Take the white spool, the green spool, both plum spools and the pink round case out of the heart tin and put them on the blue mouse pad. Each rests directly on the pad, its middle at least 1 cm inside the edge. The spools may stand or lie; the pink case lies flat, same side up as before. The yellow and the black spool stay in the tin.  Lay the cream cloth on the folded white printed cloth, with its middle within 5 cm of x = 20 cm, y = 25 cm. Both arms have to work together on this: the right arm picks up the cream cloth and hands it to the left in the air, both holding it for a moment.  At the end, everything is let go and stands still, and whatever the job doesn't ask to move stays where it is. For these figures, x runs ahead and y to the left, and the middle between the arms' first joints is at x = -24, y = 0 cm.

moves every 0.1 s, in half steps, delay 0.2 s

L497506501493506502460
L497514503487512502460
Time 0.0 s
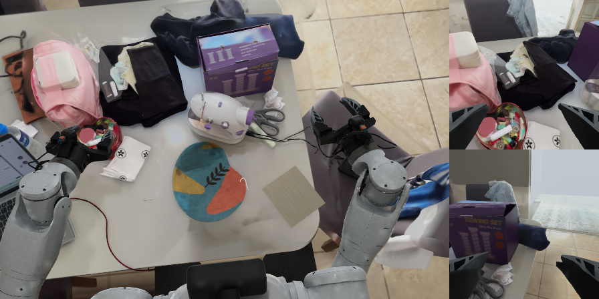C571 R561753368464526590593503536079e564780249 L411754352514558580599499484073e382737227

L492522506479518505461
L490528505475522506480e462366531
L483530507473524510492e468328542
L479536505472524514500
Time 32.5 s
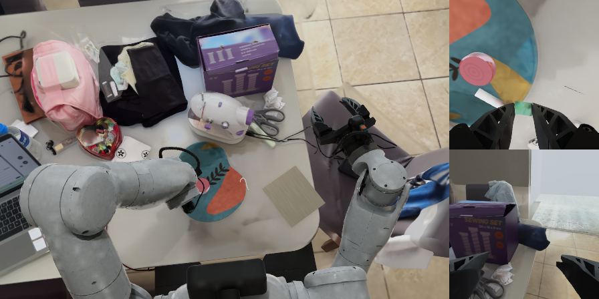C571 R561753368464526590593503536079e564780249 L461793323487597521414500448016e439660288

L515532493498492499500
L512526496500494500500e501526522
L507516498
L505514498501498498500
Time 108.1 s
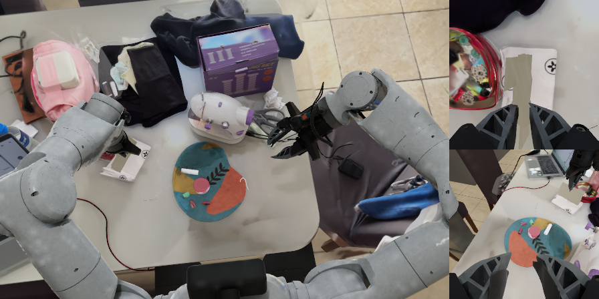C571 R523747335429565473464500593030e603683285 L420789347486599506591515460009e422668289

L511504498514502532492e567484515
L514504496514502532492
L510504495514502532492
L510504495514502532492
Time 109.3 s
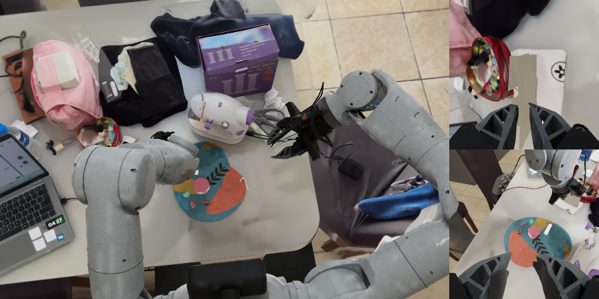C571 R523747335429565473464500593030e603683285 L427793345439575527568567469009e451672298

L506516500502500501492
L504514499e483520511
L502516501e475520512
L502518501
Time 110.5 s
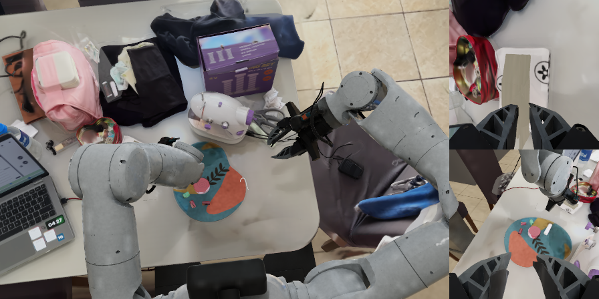C571 R523747335429565473464500593030e603683285 L428799344439574527568567469009e447678302

L502500501500500500517
L500500500500500500517
L500500500500500500513
hold
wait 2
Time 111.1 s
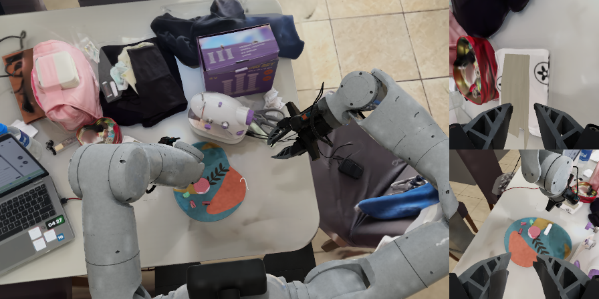C571 R523747335429565473464500593030e603683285 L428799344439574528568567469024e447678302

hold
L508494496
L515488493
L520484492
L519484494e488496498
L519486494e482498498
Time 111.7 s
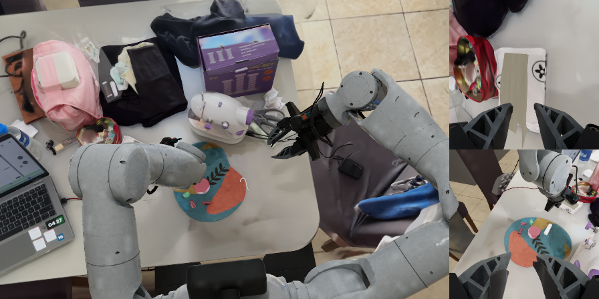C571 R523747335429565473464500593030e603683285 L430797343439574527568567470024e446677301

L520490492
L513494492
L504496499
hold
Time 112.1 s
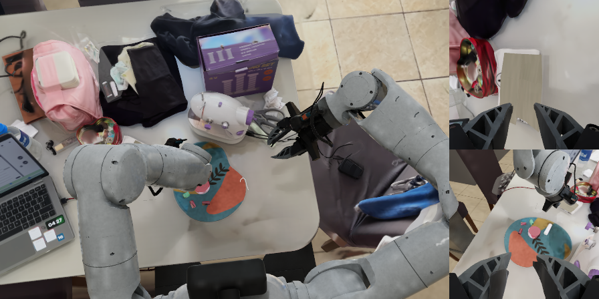C571 R523747335429565473464500593030e603683285 L433795342439574527568567469024e445676301

hold
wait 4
L498488499498498493500
L496478499499498485500
L494462500498496476500
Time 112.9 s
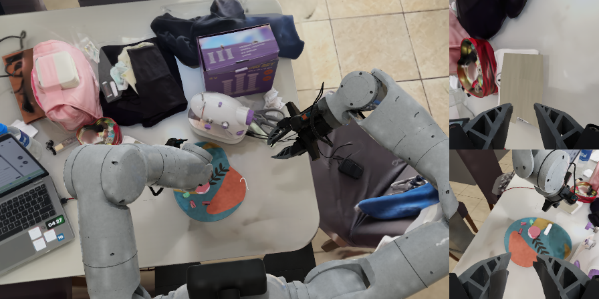C571 R523747335429565473464500593030e603683285 L433795342440576527569566469024e443674299

L492454497494496468500
L488450504495496465500e392460439
L482452502495496465500e389474436
L477456500496498463536
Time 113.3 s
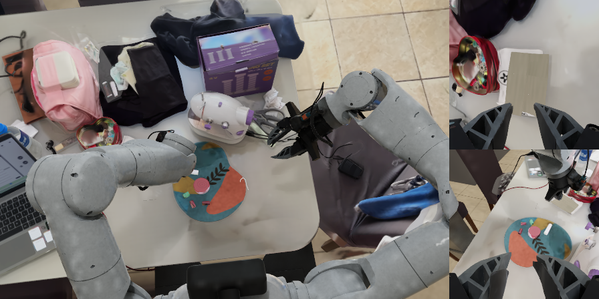C571 R523747335429565473464500593030e603683285 L432786342456587523581549468024e429667291

L467454503497498465536
L457458502495496465524
L456458504495496465506
L454462503497496465500
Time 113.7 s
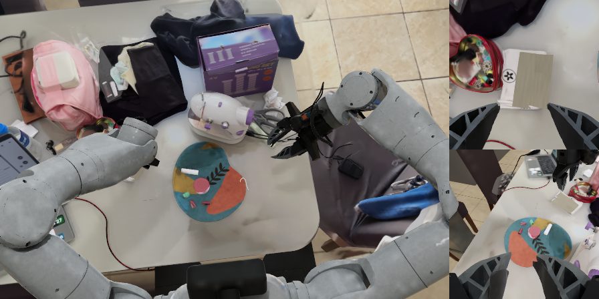C571 R523747335429565473464500593030e603683285 L427778342480596519591525466059e408666277

L458466504499498468500
L469476504498498474500e478502465
L479482505500498481500e503484484
L482490502
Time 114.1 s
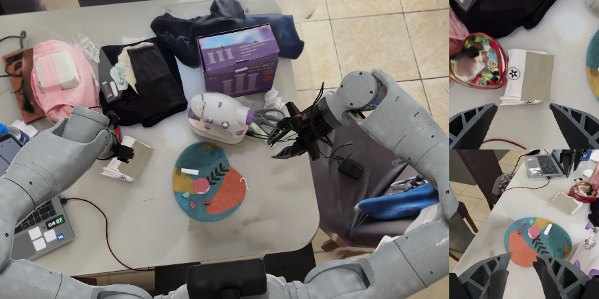C571 R523747335429565473464500593030e603683285 L419771343504599517594502467060e396669265

L490498499
L498502499
hold
hold
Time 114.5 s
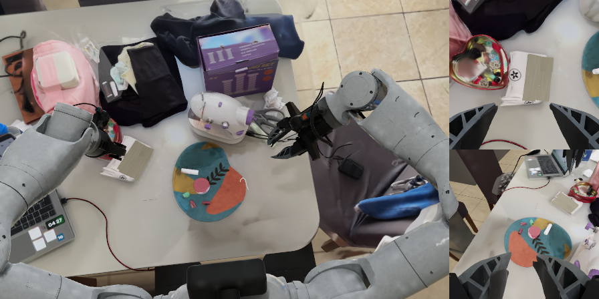C571 R523747335429565473464500593030e603683285 L418769343505598517594501467060e396668264

hold
hold
hold
hold
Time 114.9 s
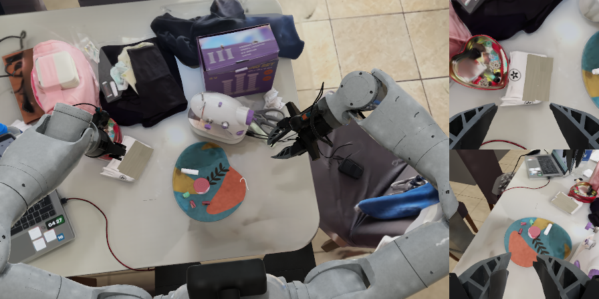C571 R523747335429565473464500593030e603683285 L418770343505598517594500467060e396668264

hold
hold
hold
hold
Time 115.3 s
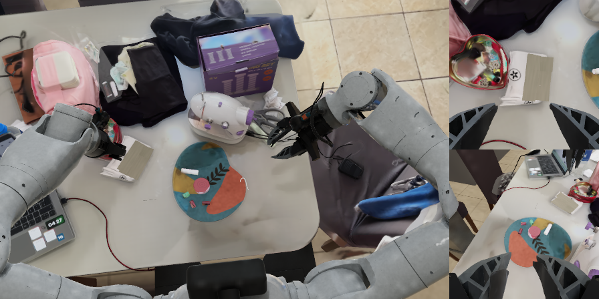C571 R523747335429565473464500593030e603683285 L418770343506598517594500467060e396668264

hold
hold
hold
hold
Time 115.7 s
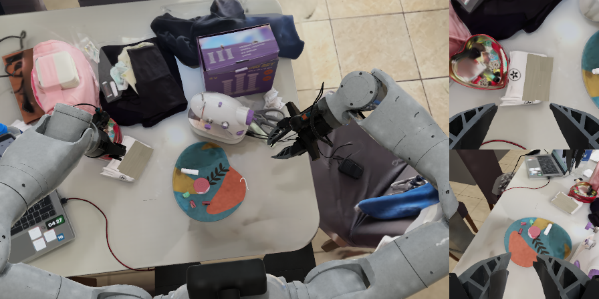C571 R523747335429565473464500593030e603683285 L418770343506598517594500467060e396668264

done
